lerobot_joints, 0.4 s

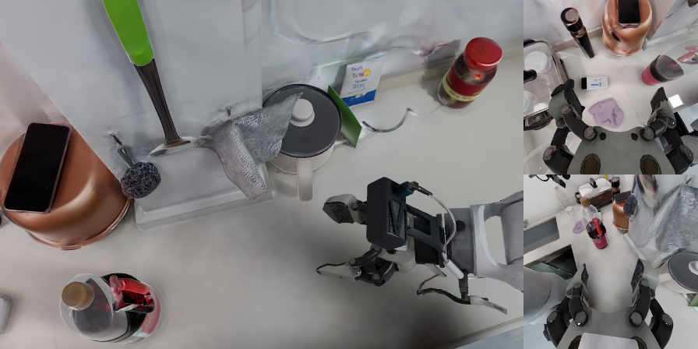R joints -44 3 46 -133 1 -23 19, 343 -127 329, 36 86 -37, 90 -42 -12, 81. L joints 101 -53 -144 -121 12 -31 -81, 355 446 303, 74 -30 -60, -38 -93 -1, 121. Camera 234 -10 866, 38 -11 -92, -28 -96 0
{"right_j1.pos": -44.1, "right_j2.pos": 2.6, "right_j3.pos": 46.2, "right_j4.pos": -132.8, "right_j5.pos": 1.3, "right_j6.pos": -23.5, "right_j7.pos": 19.3, "right_grip.pos": 67, "left_j1.pos": 101.2, "left_j2.pos": -52.8, "left_j3.pos": -144.0, "left_j4.pos": -120.6, "left_j5.pos": 11.8, "left_j6.pos": -31.2, "left_j7.pos": -80.8, "left_grip.pos": 100}

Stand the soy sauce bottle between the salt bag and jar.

{"right_j1.pos": -40.7, "right_j2.pos": -12.6, "right_j3.pos": 47.8, "right_j4.pos": -134.5, "right_j5.pos": -1.1, "right_j6.pos": -13.0, "right_j7.pos": 32.1, "right_grip.pos": 66, "left_j1.pos": 101.2, "left_j2.pos": -52.8, "left_j3.pos": -144.0, "left_j4.pos": -120.6, "left_j5.pos": 11.8, "left_j6.pos": -31.2, "left_j7.pos": -80.8, "left_grip.pos": 100}
